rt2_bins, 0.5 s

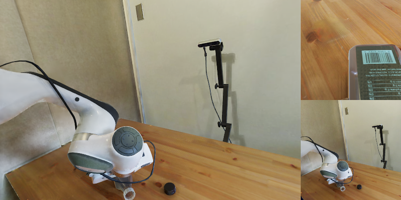R 505 -34 40, 33 57 -75, 85 -52 -2, 64. Camera 166 -479 472, 76 59 -27, 58 -81 -12

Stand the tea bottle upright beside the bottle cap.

0 131 93 160 81 156 143 69
